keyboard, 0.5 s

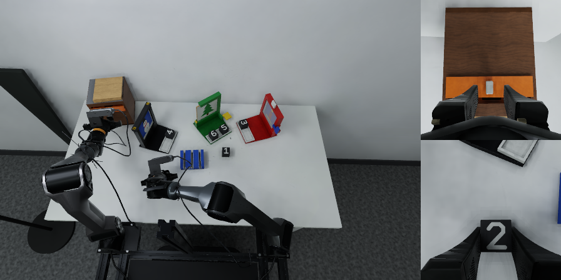R -201 977 344, -11 86 49, 97 0 23, 34. L -433 849 566, -13 42 90, -99 -1 -13, 34. Camera 1001, 1 88 47, 100 -1 0

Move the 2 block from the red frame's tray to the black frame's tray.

R> r57 w14 k1 q6 l1 x34
